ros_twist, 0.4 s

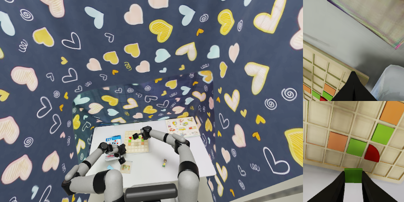R 504 16 41, 4 1 -100, 96 27 4, 23. L 398 198 18, 15 -36 -92, -28 88 -39, 0. Camera -87 -1 1164, 67 -4 -74, -8 -100 -1

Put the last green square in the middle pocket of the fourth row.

right_twist: {linear: {x: -0.005, y: 0.113, z: 0.002}, angular: {x: 0.06, y: -0.09, z: -0.35}}
right_gripper: {position: 0.019}
left_twist: {linear: {x: 0.000, y: 0.000, z: 0.000}, angular: {x: 0.00, y: 0.00, z: 0.00}}
left_gripper: {position: 0.000}
